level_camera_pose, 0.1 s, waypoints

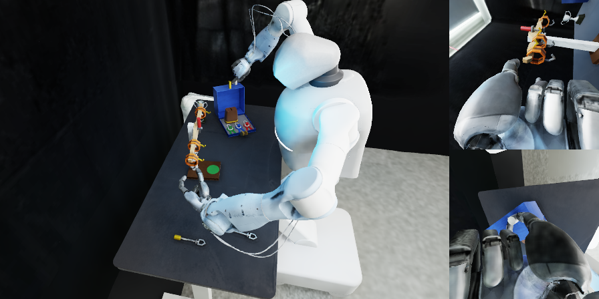R 72 772 1471, -26 85 46, 90 5 43, 16, tips -50 -81 195, -47 -103 195, -27 -76 98, -7 -80 92, 11 -87 83. L -120 759 684, -5 -22 98, -70 71 12, 64, tips -56 60 200, -56 136 200, -22 76 100, -3 78 94, 16 85 83. Camera 973, 0 67 74, 100 0 0
R518693618474585546590505543016t500500500i500500500m500500500r500500500l500500500 L470690421495478598430571512064t500500500i500500500m500500500r500500500l500500500

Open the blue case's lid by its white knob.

R518693618473585546590505543040i499499501 L470690421494479598431571511066i500499500
